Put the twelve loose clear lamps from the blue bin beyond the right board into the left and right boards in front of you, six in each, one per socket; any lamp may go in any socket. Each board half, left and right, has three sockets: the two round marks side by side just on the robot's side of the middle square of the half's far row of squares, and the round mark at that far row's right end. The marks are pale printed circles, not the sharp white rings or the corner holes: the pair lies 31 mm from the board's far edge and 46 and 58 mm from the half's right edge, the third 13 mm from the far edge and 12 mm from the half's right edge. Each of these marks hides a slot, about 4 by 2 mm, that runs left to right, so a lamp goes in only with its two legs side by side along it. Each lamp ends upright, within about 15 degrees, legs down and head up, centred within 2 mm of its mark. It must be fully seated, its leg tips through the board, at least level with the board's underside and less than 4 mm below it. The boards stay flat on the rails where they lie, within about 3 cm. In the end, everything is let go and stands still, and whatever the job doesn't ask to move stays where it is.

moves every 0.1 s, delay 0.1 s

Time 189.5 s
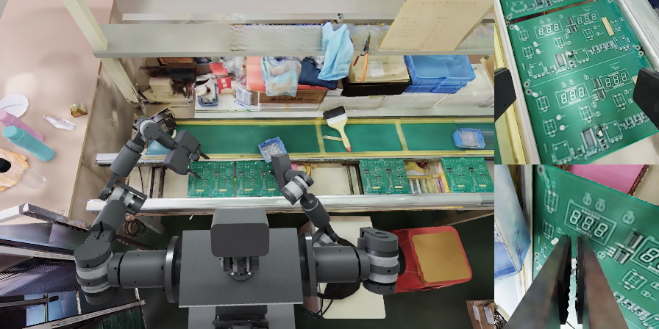C568 R532796359475590536511540409003e578771288 L458786357558578477468497405086e385744316

R503499509476542507500
R502499508477543505500
R502499507478544503500e495470538
R502499505487526500500
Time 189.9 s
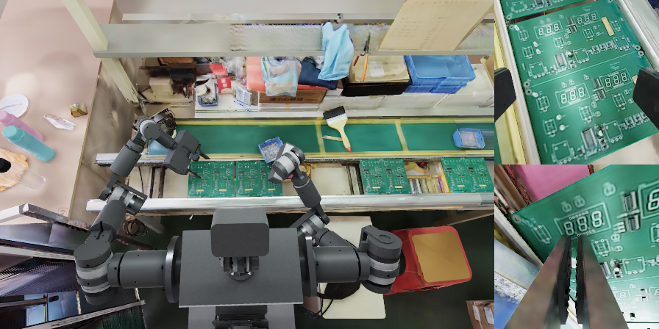C568 R534797362486598515447506415003e571762300 L458786357558578477468497405086e385744316

R501499504495509499500
R500500502497506500500
R500500501498506500500e512495510
R500501501498505500500e515495511
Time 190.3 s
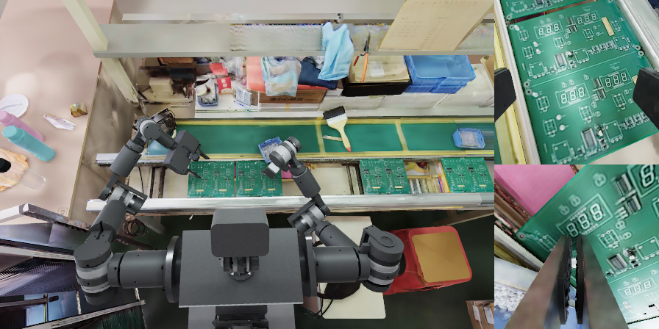C568 R534797363488599511437501422003e571757306 L458786357558578477468497405086e385744316

R502502502498505499500
R500501502497507499500
R499501502497508500500e506492510
R499502502498504500500e512494509
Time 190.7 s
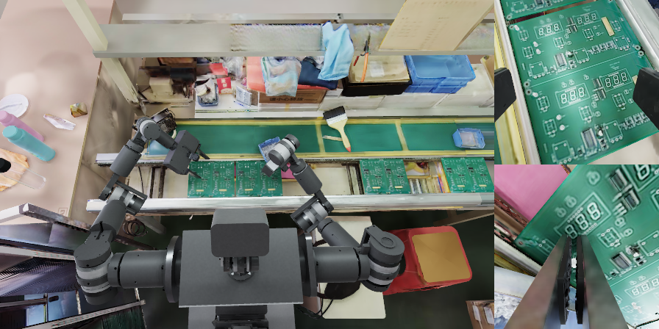C568 R534797364490599508430499429003e574755309 L458786357558578477468497405086e385744316

R501504501
R500503500
hold
hold
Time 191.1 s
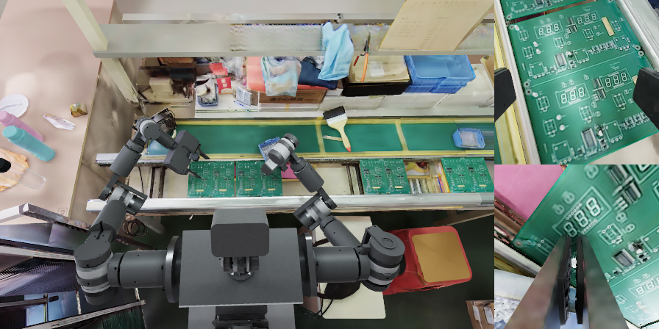C568 R534798364490599508430499429003e576754311 L458786357558578477468497405086e385744316

hold
R499500500
R498501500
R499502500
Re513497506
Re513496506
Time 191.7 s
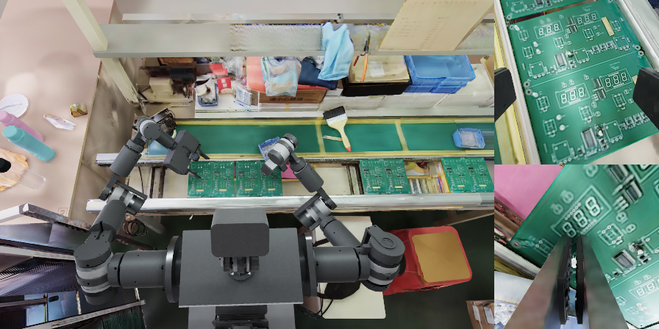C568 R533799363490599507430498429003e577754311 L458786357558578477468497405086e385744316

R502501501
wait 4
R500501500
hold
Re506498503
Re506498503
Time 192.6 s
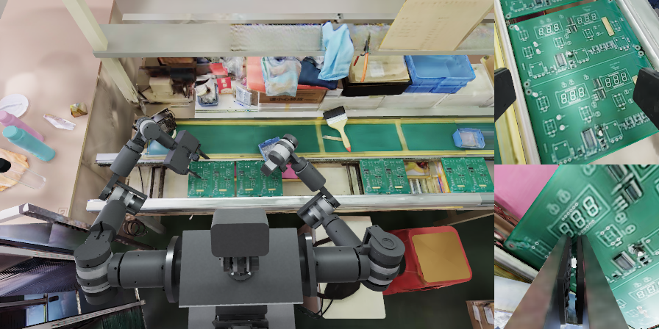C568 R533800364491599507430498429003e579753313 L458786357558578477468497405086e385744316

hold
hold
hold
R500500500500500500514
